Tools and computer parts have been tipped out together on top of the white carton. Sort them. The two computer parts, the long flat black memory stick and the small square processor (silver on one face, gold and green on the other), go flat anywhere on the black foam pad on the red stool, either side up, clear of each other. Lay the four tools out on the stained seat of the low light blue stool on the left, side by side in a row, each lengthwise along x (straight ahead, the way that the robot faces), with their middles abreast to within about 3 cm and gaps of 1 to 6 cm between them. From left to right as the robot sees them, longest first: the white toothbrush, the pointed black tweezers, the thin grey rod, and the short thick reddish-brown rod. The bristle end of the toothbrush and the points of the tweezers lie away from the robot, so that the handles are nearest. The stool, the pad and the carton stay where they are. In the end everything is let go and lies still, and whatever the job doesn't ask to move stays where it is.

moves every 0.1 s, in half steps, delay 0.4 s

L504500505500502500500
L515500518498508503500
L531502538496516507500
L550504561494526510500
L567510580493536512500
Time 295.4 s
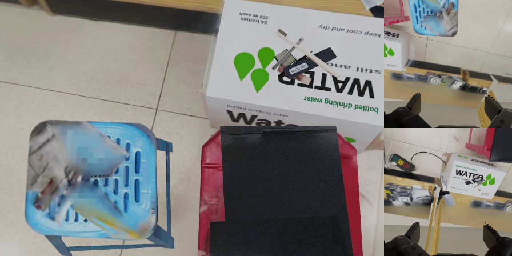C572 R590606308502587550400501501087 L405609312499588547400498501087

L589518599491544516500
L607528612490552517500
L628542623488558521500
L644558628488564521500
L662576632487568523500
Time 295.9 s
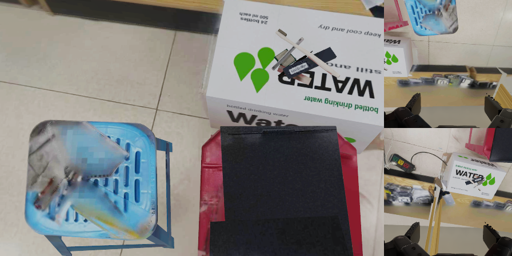C572 R590606308502587550400501501087 L413610322500590545401493515087

L678598629488572521500
L692620623487576523500
L703644613488580521500
L709664598486582520500
L711684579487582518500
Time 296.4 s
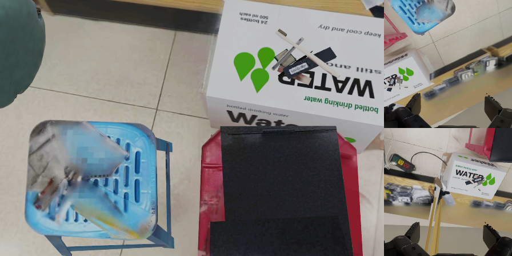C572 R590606308502587550400501501087 L446623352505594534424481562087

L708700559487580518500
L701714539488578516500
L689724520487576515500
L673728500488574514500
L657724483489570512500
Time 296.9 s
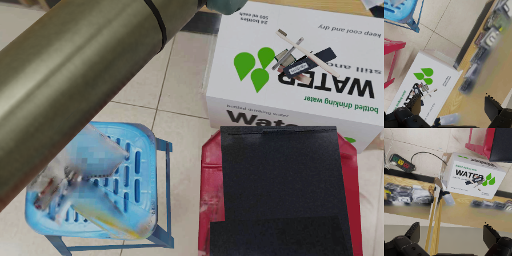C572 R590606308502587550400501501087 L491658374506598520479481596087

L637716470490566510500
L616702462491560508500
L595684458492552507500
L576660456493544505500
L558630459493536505500
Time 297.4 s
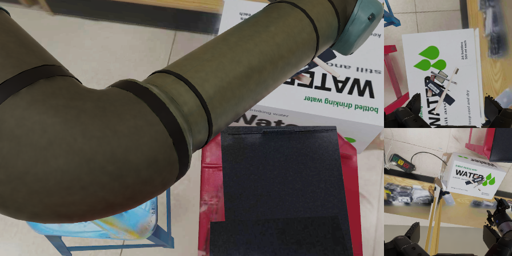C572 R590606308502587550400501501087 L531708376504600508537491593087

L539598467494528503500
L524560482496516502500
L511528493500506500500
L504506498
hold
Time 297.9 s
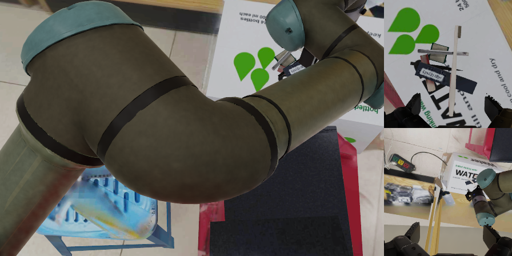C572 R590606308502587550400501501087 L549745367500600501568499573087

hold
L503496502
L503496502
L503496502
L502496501
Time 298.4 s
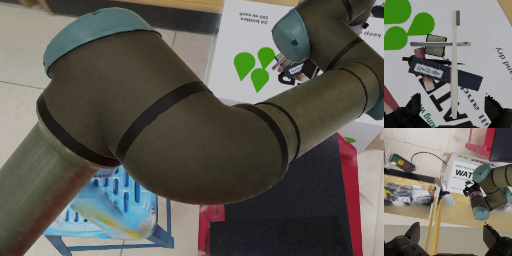C572 R590606308502587550400501501087 L551751365500600500571500570087

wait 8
L502504501500500500460
L501508503500500500460
L501512503500498500460
L499516502499498502460
L499516502499498502473
L499516502499498502479
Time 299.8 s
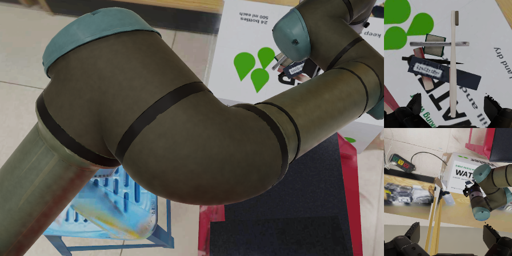C572 R590606308502587550400501501087 L552750366500600500571500570078

L499522502500498500491
L499524502
L497522501
L497520501
L497520501
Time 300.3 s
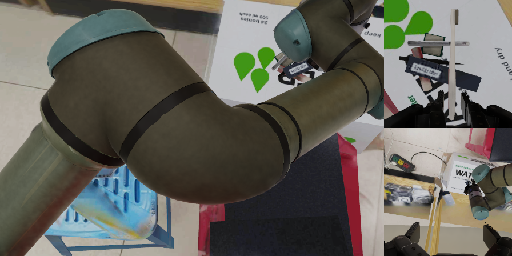C572 R590606308502587550400501501087 L552752366500600500570500571026

L497520501
L497514501
L497510501
L497508501
L497506501
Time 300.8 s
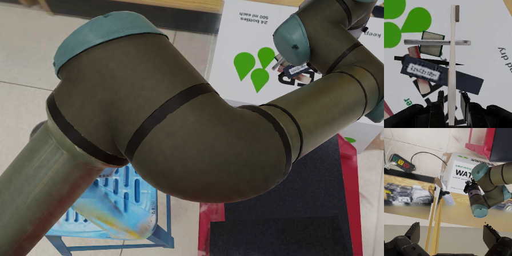C572 R590606308502587550400501501087 L552755366500600500570500571026

L498504499
L500502500500500500474
L500502500500500500474
L500502500500500500476
L500502500500500500488
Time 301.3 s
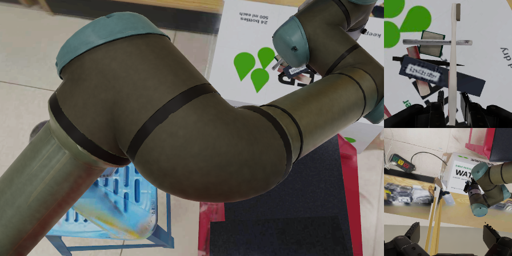C572 R590606308502587550400501501087 L552757366500600500570500571026

L500490500500500500488
L500478500498500499488
L498466499
L500460500
L500470500
L502484501
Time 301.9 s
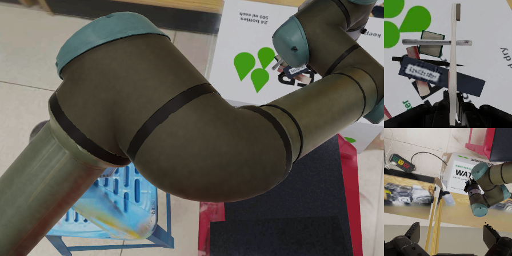C572 R590606308502587550400501501087 L552756366500600500570500571012

L500494500
L500496500
L502496501
L502496501
L502496501
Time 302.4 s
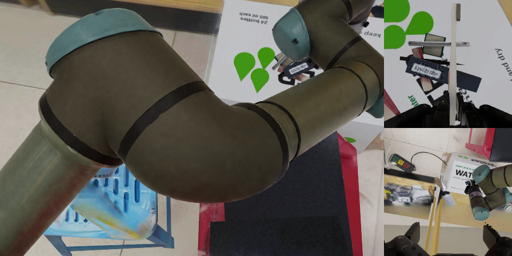C572 R590606308502587550400501501087 L552751366500600500570500571011

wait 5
L495498501
L477498503502504501490
L452500507502508501490
L425500510503512499490
L399500512501514498490
L374498507503518499490
L354496502503522499490
L335494491505526499490
L320492480505526499490
L307490466504528500490
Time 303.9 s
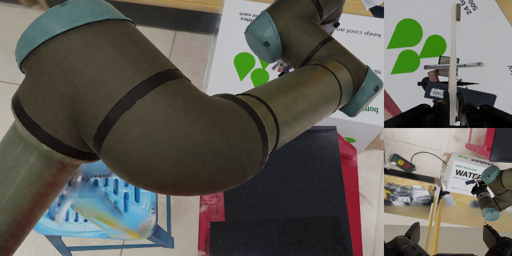C572 R590606308502587550400501501087 L537751368500600501575499566011

L299488452504528500490
L293484435504532500490
L292480416506532501490
L297478400506532501490
L305476386505530503490
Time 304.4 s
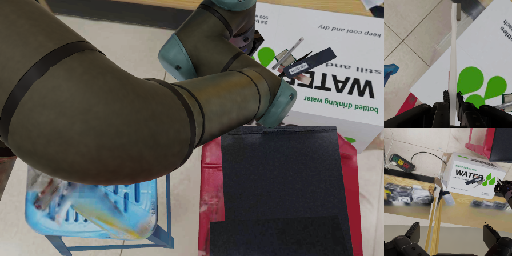C572 R590606308502587550400501501087 L498750363501600504587497549011

L315472376505530503490
L328470370505530503490
L343470364505528503490
L360470365505526503490
L381470370504522505490
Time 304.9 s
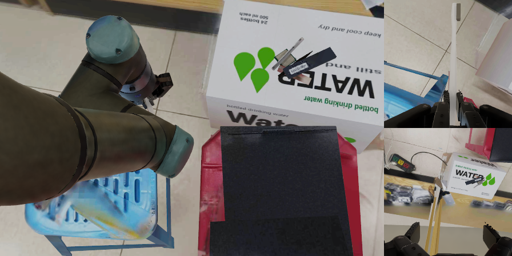C572 R590606308502587550400501501087 L452745342502600507596496526011

L398472380502520504490
L418474393502518504490
L435478412503516502490
L454484435503510502490
L472490461502506501490
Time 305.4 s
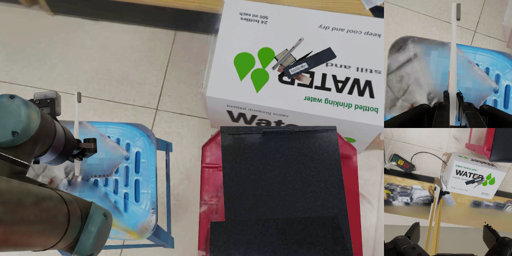C572 R590606308502587550400501501087 L420738312501599510600498506011

L488496481
L498498496
hold
hold
hold
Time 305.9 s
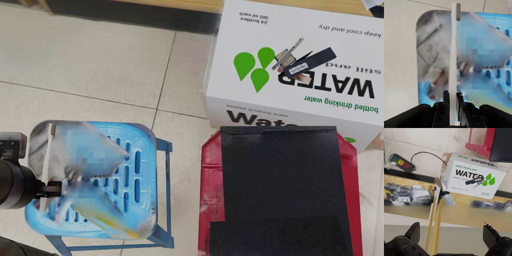C572 R590606308502587550400501501087 L408734296500599512600500497011

hold
L500514500
L500526500
L500536500
L500534500
L500534500
L499522497
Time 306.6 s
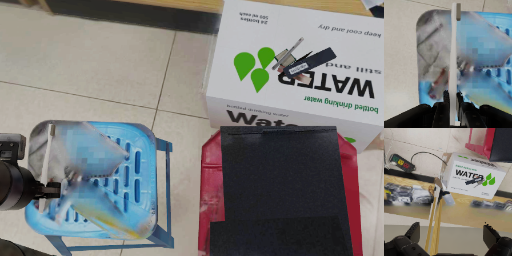C572 R590606308502587550400501501087 L407735295501599512600500496011

L498522499
L500524500
L498534499
L501534498
L499536497
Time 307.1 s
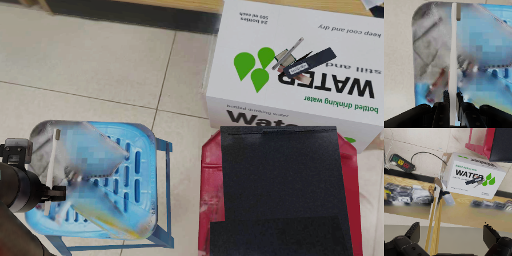C572 R590606308502587550400501501087 L407742295501599512600500496011

L501524498
L498516499
L500510500
L500510500
L500506500
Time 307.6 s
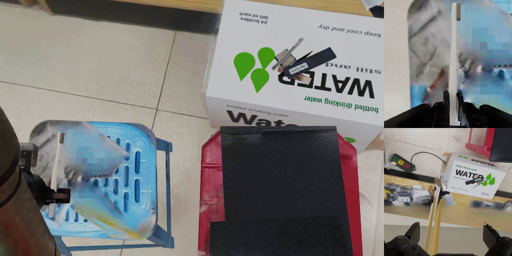C572 R590606308502587550400501501087 L407749295501599512600500496011

L500502500500500500514
L498502499500500500513
L498502499500500500513
hold
L501490498
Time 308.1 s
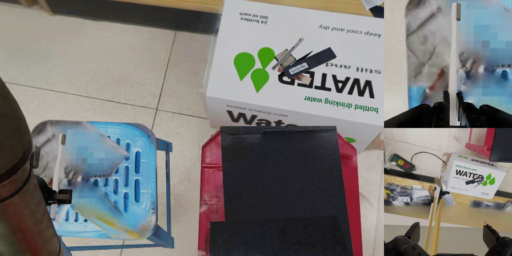C572 R590606308502587550400501501087 L407751295501599512600500496011

L501476498
L500466500
L500464500
L500470500
L499470497500500500516
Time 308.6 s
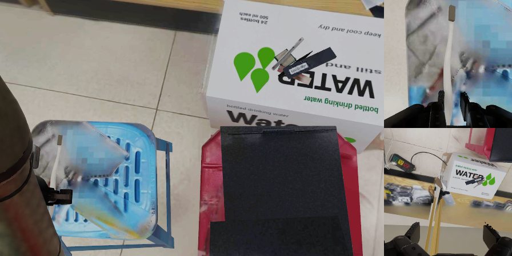C572 R590606308502587550400501501087 L407750295501599512600500496025

L500470500500500500516
L500466500500500500515
L500464500
L500466500
L500474500
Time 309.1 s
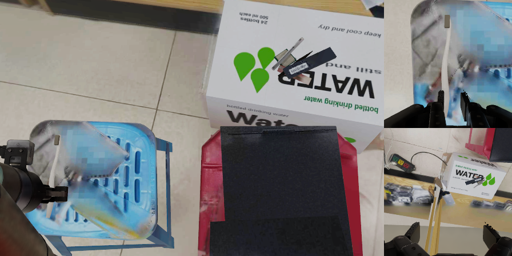C572 R590606308502587550400501501087 L407743295501599512600500496032

L500486500
L499496497
hold
hold
hold
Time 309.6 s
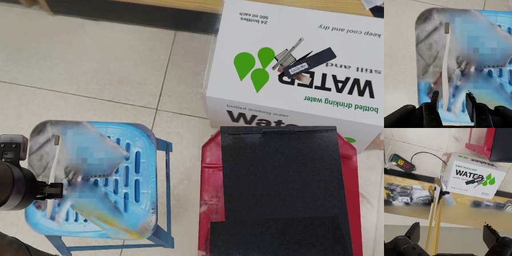C572 R590606308502587550400501501087 L407736296501599512600500496040

hold
L503502506
L513506521499504502500
L529512546497510501500
L547518571497516501500
L565524592497520501500
L584528608499524502500
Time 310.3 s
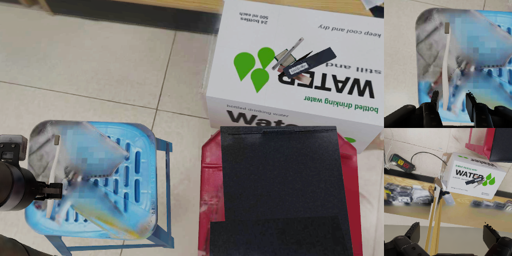C572 R590606308502587550400501501087 L407736295501599512600500496040

L601530622498528503500
L618530632496532502500
L636530637496534502500
L652530637496536502500
L667528632496538502500
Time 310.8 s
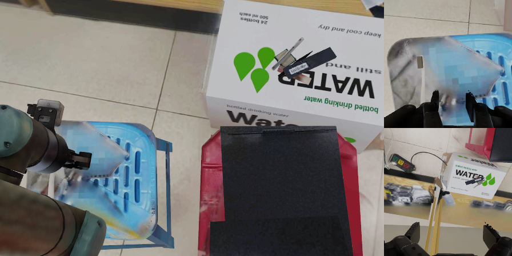C572 R590606308502587550400501501087 L421741314501599510598501482040

L680526625496540502500
L688522614496540502500
L695518602496540502500
L699512588496540502500
L697510571496540502500
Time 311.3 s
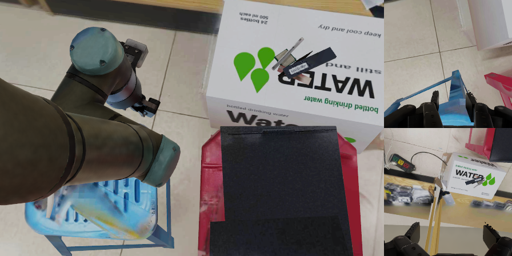C572 R590606308502587550400501501087 L453747344501600507590502456040

L692506554496538502500
L684504540496536502500
L673500527496532502500
L657498516496530502500
L638496505497528501500
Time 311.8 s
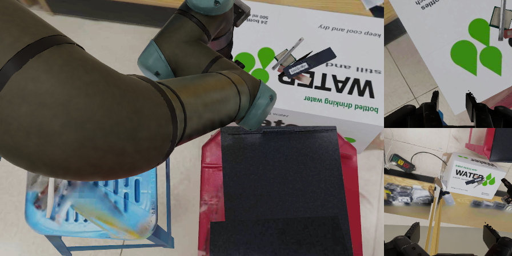C572 R590606308502587550400501501087 L497751365501600504572502431040

L618496498497524501500
L595498494497520501500
L570498494499514502500
L541500496499508502500
L518500497
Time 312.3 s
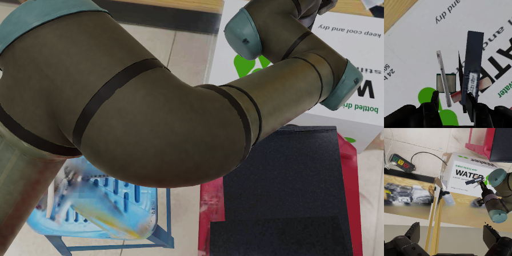C572 R590606308502587550400501501087 L533750371500600501553501416040

L504500500
hold
hold
hold
L503512499
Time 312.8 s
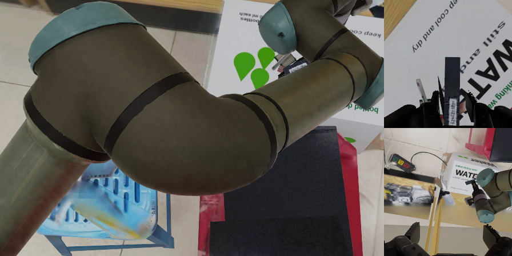C572 R590606308502587550400501501087 L545750370500600500547500412040

L503524499
L503532499
L502530501
L502528501
L502520501
L500516500
L502514501
L500514500
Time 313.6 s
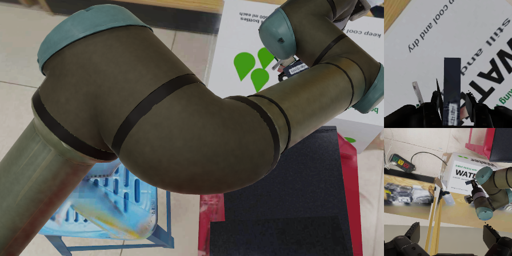C572 R590606308502587550400501501087 L545755370499600500547500412040

L502510501
hold
hold
hold
hold
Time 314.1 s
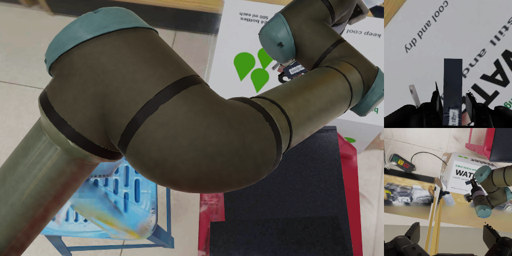C572 R590606308502587550400501501087 L545758370499600500547500412040

L500500500500500500460
L500500500500500500460
L500500500500500500461
L500500500500500500473
L500488500500500500473
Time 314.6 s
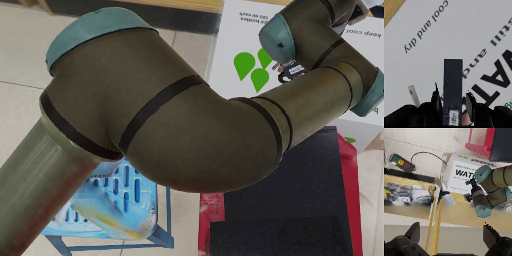C572 R590606308502587550400501501087 L545759370499600500547500412040

L500476500500500500473
L500464500
L502460501
L500462500
L500474500
L500486500
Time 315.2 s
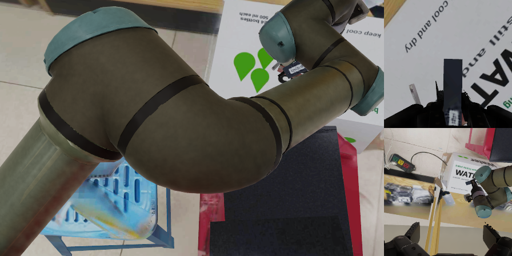C572 R590606308502587550400501501087 L545757370499600500547500412026

L502494501
L502494501
L500496500
L502496501
L502496501
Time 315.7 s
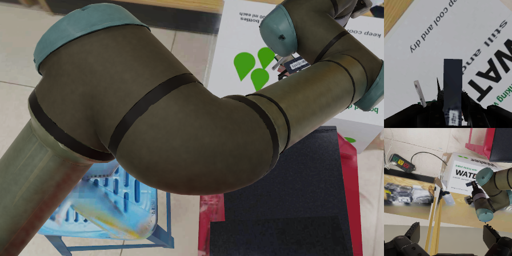C572 R590606308502587550400501501087 L545752370499600500547500412026

L502496501
L502496501
L502496501
L502496501
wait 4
L500490496501502498490
L503464479501506498490
L505426455500512496490
L504390429501520494490
L496364406500524491490
L486348386501528489490
L473342370501530489490
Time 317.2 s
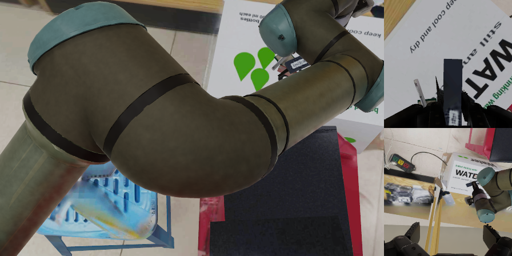C572 R590606308502587550400501501087 L546747368500600500545500411026

L456346355501534489490
L441358349503534490490
L428378351501532489490
L422400359503530490490
L421422372501528489490
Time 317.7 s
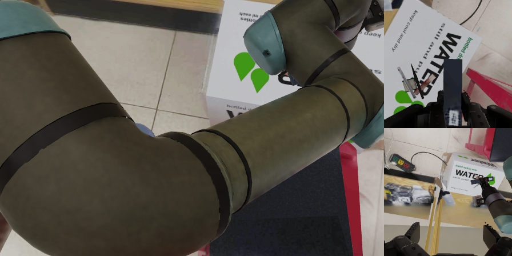C572 R590606308502587550400501501087 L543716344507600500526499403026

L428444392502524492490
L442464421501518494490
L461482450501512498490
L482492478
L495500493
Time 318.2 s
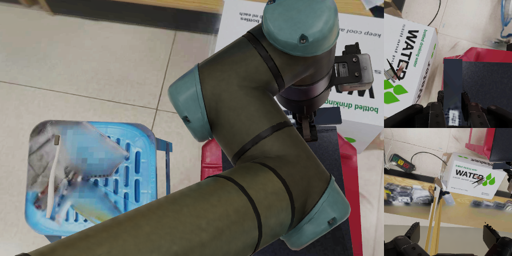C572 R590606308502587550400501501087 L528693315514599500504499400026

hold
hold
hold
hold
L500514500
